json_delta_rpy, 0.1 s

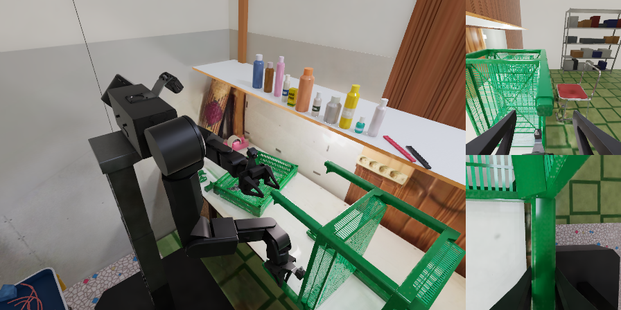R 241 -420 17, -13 -37 -92, -99 1 14, 22. L 241 -307 386, -2 -100 0, -100 2 0, 63. Camera -181 -690 900, 49 66 -56, 80 -59 0

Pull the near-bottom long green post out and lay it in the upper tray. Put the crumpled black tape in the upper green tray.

{"right": {"grip": 0.18}, "left": {"position": {"x": -0.3, "y": -3.2, "z": 0.2}, "grip": 0.64}}
